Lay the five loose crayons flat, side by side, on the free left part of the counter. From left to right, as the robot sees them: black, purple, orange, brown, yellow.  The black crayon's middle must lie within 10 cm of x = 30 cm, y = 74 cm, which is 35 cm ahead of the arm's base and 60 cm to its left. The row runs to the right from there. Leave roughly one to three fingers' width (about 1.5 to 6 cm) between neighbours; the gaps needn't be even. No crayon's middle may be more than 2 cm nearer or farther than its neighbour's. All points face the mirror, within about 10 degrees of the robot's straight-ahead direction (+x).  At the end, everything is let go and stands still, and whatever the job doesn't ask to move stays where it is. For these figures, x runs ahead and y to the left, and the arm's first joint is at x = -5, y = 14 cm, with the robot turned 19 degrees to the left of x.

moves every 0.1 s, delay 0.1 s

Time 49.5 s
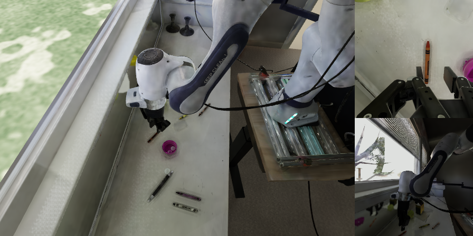C558 R476664340494599492576500435038e571528365

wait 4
R501509503
R502519506
R503525507
R504527508
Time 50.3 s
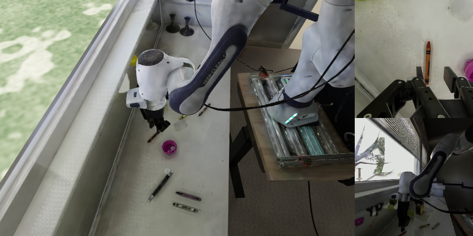C558 R476666340493599491576499435038e570529365

R503523506
R503517504
R502511503
R501506503
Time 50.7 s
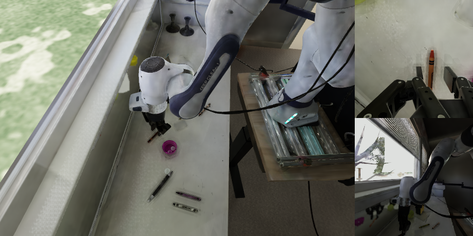C558 R477673341494599491576499435038e567532366

R501503503
R501501503
R501501503
R501500503
R501501503502499500489
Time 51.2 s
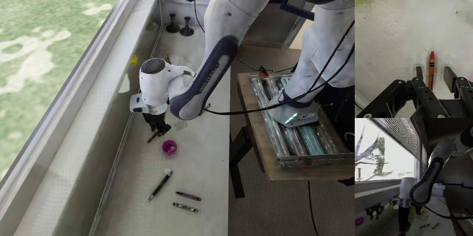C558 R477674341494599491576499435038e566532366

R501502503502499500489
R501502503502499500481
R501503502501499500489
R501503501501499500491
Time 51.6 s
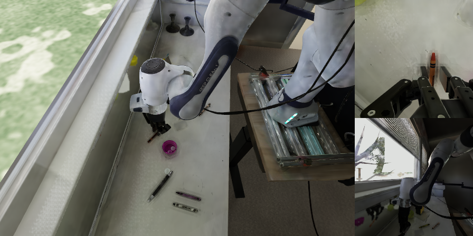C558 R477674341494599491576499435020e566533366

R500503501
R500502501501500501484
R500502501501500501484
R501501501501500500487
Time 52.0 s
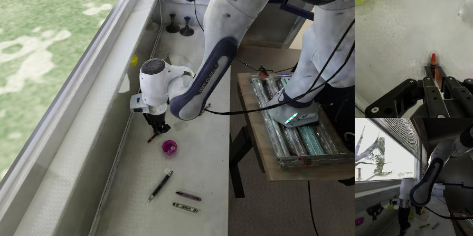C558 R477675341494599491576499435010e566533366

R501501501501500500493
R502501501501500500493
R502501501501500500493
R502501501
R502501501
R502501501
R502501501
R503500501
R505498500
R506495500
R508491500
R509485500
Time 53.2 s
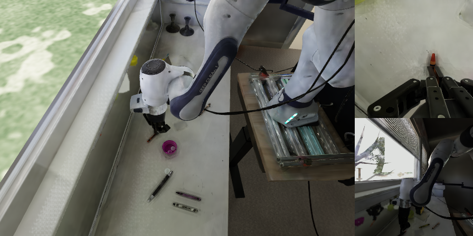C558 R477675341493599491576499435006e566533365

R509479500
R509473500
R509469500
R510474500
R512481500
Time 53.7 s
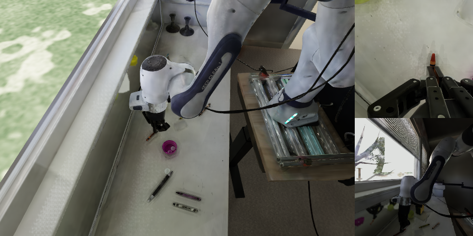C558 R476671341491599491576501435006e568531365

R512487500
R512491499501501497494
R512492499501501497494
R511492499501501497494
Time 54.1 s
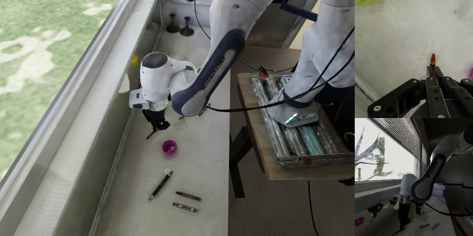C558 R477669341491599492577501436006e570529365

R509491500
R506493500
R504495500
R502499500
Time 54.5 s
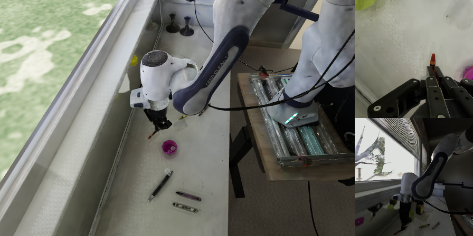C558 R479667341493599492576500435006e571528365

hold
R499502500
R498502500
R498502500
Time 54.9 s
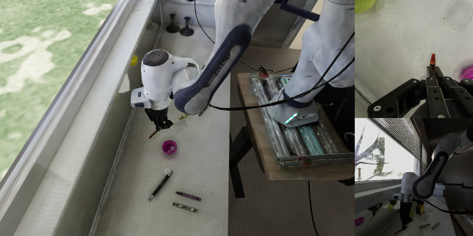C558 R480666342494600493576500435006e572527365

R497502500
R497502500
R497502500
R497502500
R497502500
R497502500
R497502500
R497502500
R497501499
R497501499
R497500499
R498500499
hold
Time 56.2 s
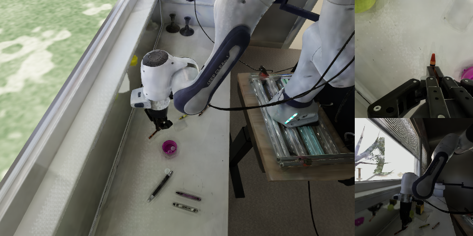C558 R479667342494600493576500435006e572528365

hold
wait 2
R502490496499492500494
R504481491499483500494
R509476485500476500494
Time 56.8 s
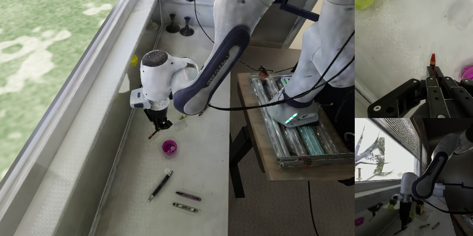C558 R479666340493599492578500437006e572528365

R516472481500473499494
R522474477501471499494
R525476475501471499494
R527481474501470499494
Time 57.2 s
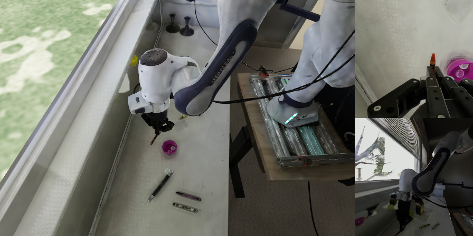C558 R480661333495599489591500458006e574526366

R529485475501470499494
R530488477502470499494
R531490478502470499494
R531492478502470499494
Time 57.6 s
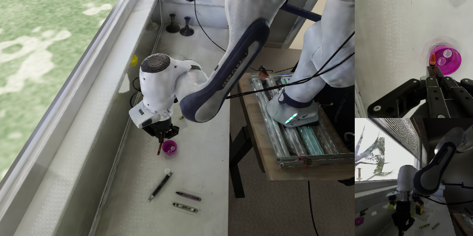C558 R485658323497599488599501485006e576525364

R531493478502470499494
R531494478502470499494
R531496477502470499494
R530498477502470499494
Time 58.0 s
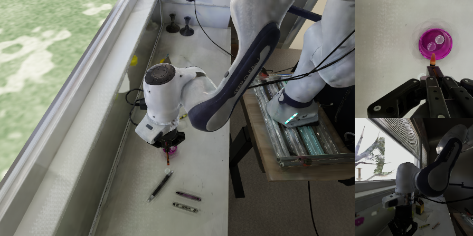C558 R490657313500599488599501514006e576524363

R530500477502470499494
R529503476502470499494
R528506476502470498494
R527510475502470498494
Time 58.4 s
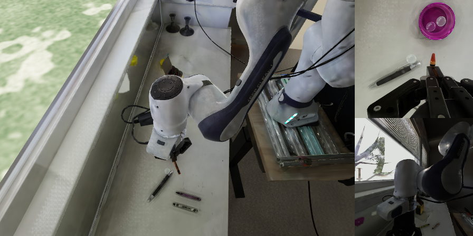C558 R496657304503599489591502541006e577524361

R525513475501470498494
R523516475501470498494
R521518475501470498494
R517521477501470498494
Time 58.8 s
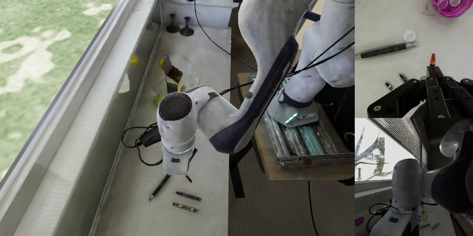C558 R503660296506599492576501565006e575526359

R514523479501471498494
R509518486500478498494
R506518490500479498494
R504517493500478499494
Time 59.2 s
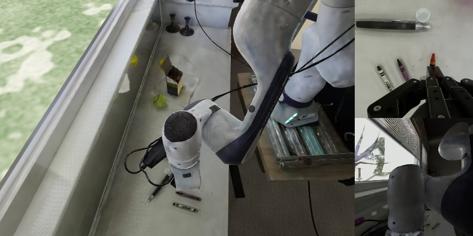C558 R507666290508599494558500582006e571529357

R503514495500481499494
R504513495500480499494
R503512496500479499494
R503511497500480499494
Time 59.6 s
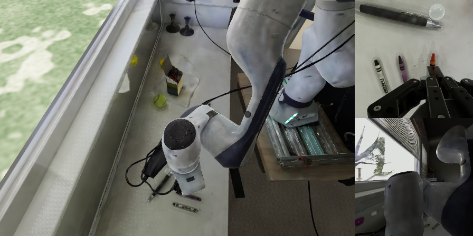C558 R507670289509599495542501591006e568532357

R503510498501485499494
R503510499501491499494
R503508499501494499494
R503506499500495499494
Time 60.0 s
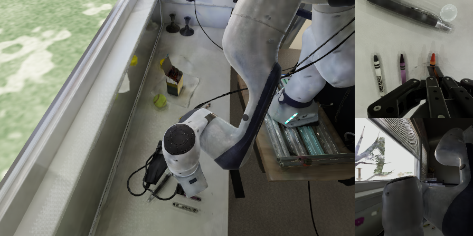C558 R507673289509600496532501595006e566534357

R503504499500496499494
R502503499500496499494
R502502499500497499494
R502502499500497499494
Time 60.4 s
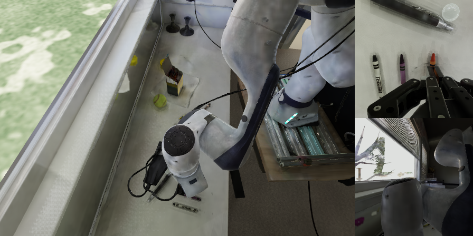C558 R507674288509599496530500595006e565534357

R502502499
R502502500
R502502500
R501502501
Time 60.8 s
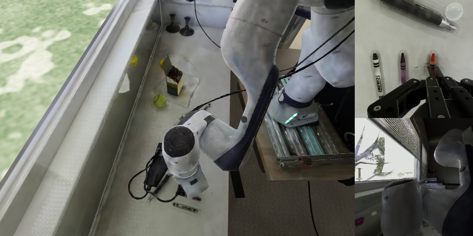C558 R508674288510599497528501596006e565535356

R501502500500500499519
R501501500500501499519
R501501500500501499518
R501501500500501499508
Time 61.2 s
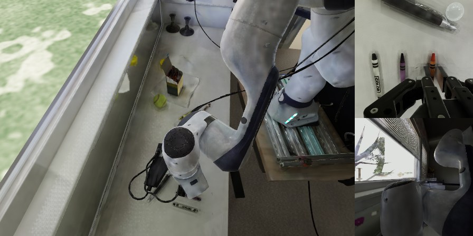C558 R508675288510599497527500596021e565535356

hold
hold
hold
hold
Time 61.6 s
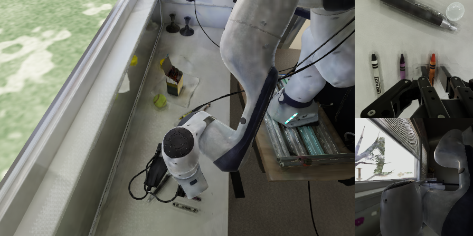C558 R508675288510599497528500596025e565535356

R501491501
R500482501
R502471507501508501500
R504461513501516502500
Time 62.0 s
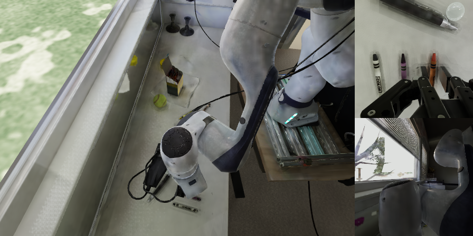C558 R507674288511599496529500596025e565534356

R509458525502522502513
R515460537503527502513
R520467547503529502511
R523473552503530502500
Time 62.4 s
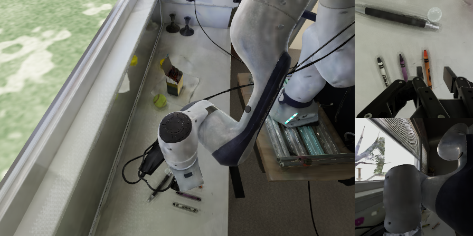C558 R507665291510599494547501588037e572529358

R524479553503530503500
R523482553503530504500
R523485552503530505500
R522487552504530505500
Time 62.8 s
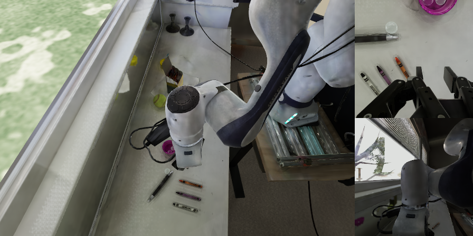C558 R511659304510599493569498572038e582521361

R521489553504531505500
R520490554504531505500
R519492554504531505500
R519493555504531505500
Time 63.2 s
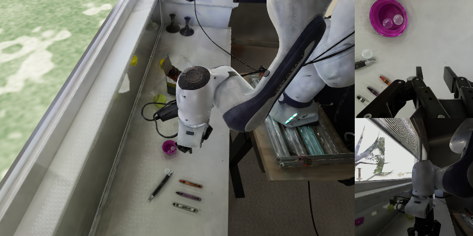C558 R515657317508599493587497550038e591516362

R519494554504531505500
R519495554504531505500
R519496554504530505500
R519497554504530505500
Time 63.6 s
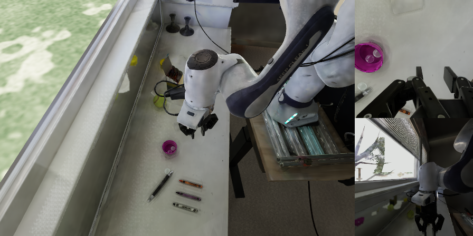C558 R519656330505600493597496523038e599514363

R519498554504531504500
R519499553505531504500
R519500553505531504500
R519502552505531504500
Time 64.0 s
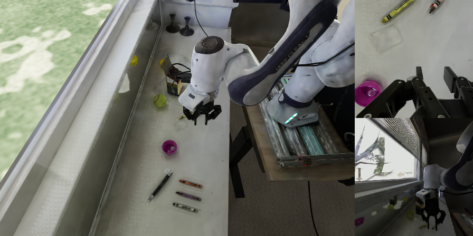C558 R523656343504600494600496495038e605512364

R519504551504531503500
R519505551504530503500
R515503538504523503500
R514505534504521503500
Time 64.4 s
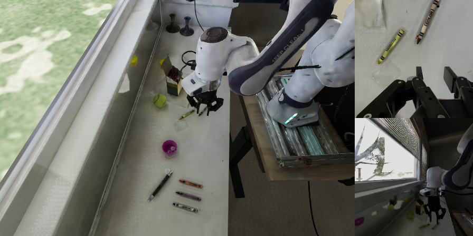C558 R526657356503600496595496468038e609511365

R513506530504520503500
R513507530504519503500
R512505526504515503500
R510507523504513503500
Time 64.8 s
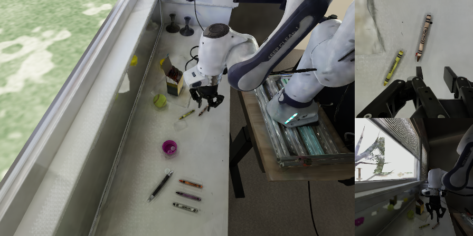C558 R529659363503600496588496453038e609511366

R509508519504512503500
R509509517504511503500
R508510516504510502500
R508511516504510502500
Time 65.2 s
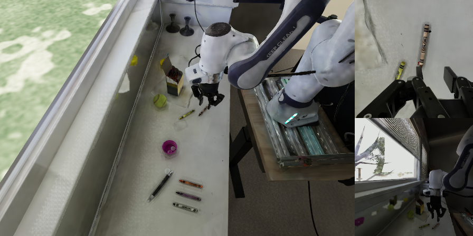C558 R530660366502600496583497444038e609511366

R507512515504509502500
R507513515504509502500
R506511513504507501500
R506509511503505501500
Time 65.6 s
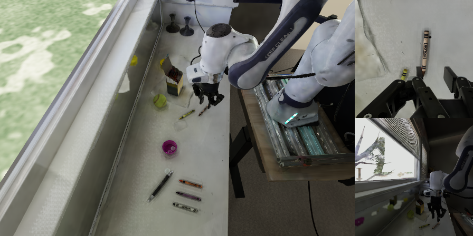C558 R531662369502600497578497438038e608511367

R505506509503504502500
R504505507503503502500
R503504507503503502500
R504504507503502502500
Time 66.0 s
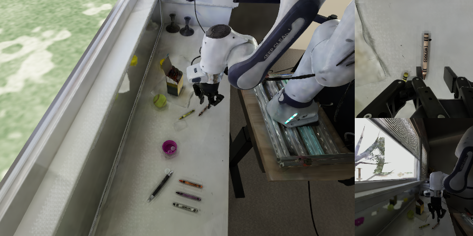C558 R531663370502600498577497436038e607512367

R504504506502502502500
R504503503
R503501501
hold
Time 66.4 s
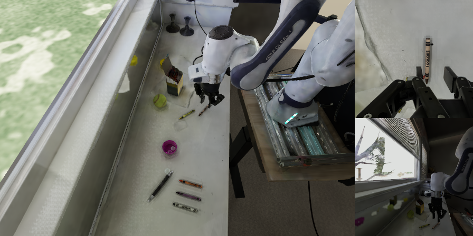C558 R532664371500600499576499435038e606512368

hold
R499498500
hold
hold
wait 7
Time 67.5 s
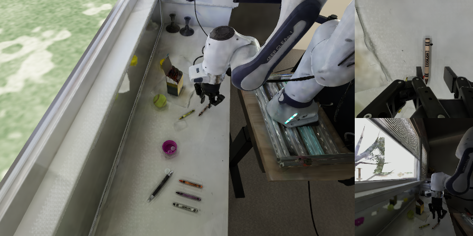C558 R532664371500600500576500435038e607512367

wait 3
R500510501
R499519502500498499500
R499525501
R498531500
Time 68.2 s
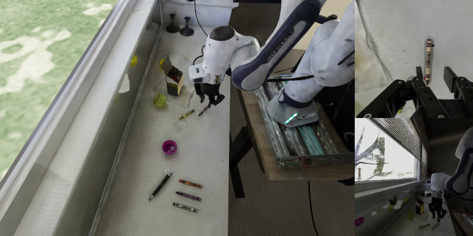C558 R532665372500600501577501436038e606512368

R498529498
R497526497
R496520498
R495515498
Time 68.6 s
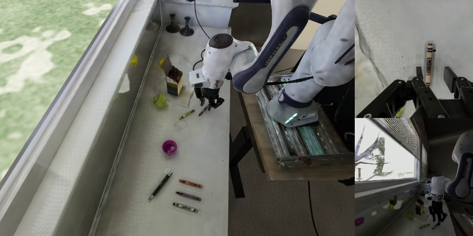C558 R533671372500600501578501437038e599513371

R494511499
R494509499
R494508499
R495507499
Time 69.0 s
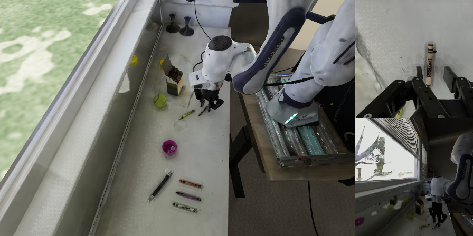C558 R533673372500600501577500437038e597514372

R496507499499501500489
R497507499499501500489
R498505499500500500480
R499503498500500500489
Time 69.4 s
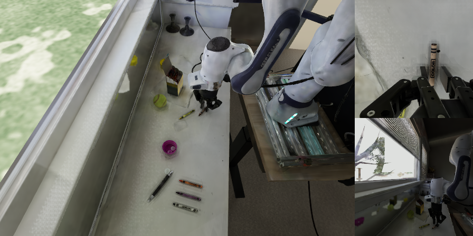C558 R531674372500600500577500436026e594515374

R500502498500500500491
R500501498
R500500498500500500484
R500499498500499500484
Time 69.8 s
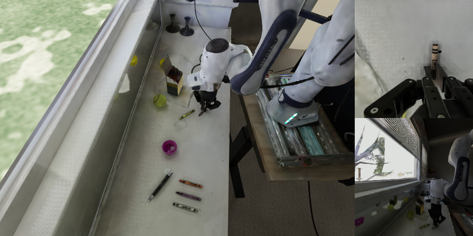C558 R531676372500600500577499436015e593516374

R500499498500499500485
R500498499500499500493
R501498499500499500493
R501498499500499500493
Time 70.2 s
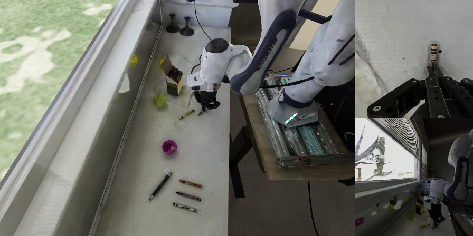C558 R531676372500600499577499436007e592516375

R501498499
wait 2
R501498501
R501493501
R501488501
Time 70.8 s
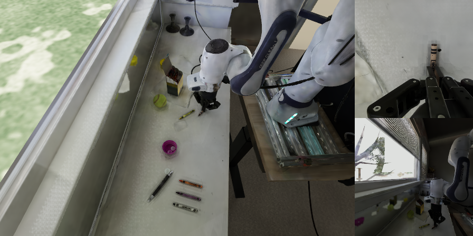C558 R531676371500600499577499436007e593516374

R501476501
R503465500
R505469501
R506476502
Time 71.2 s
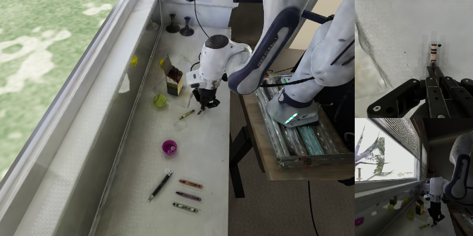C558 R530671371500600498576499436007e596514372

R508487502
R510494501
R511498501
R511499501
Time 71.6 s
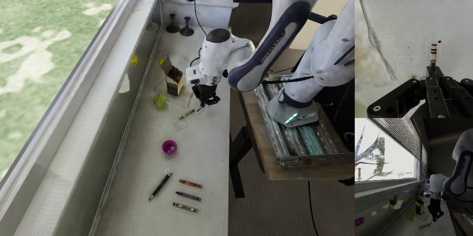C558 R529667372499600499577500436007e602513370

R508498501
R505497501
R502497501
R500498502
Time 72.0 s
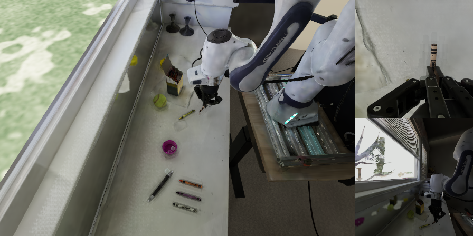C558 R531667371501600499577499436007e603512369

R500500502
hold
hold
hold
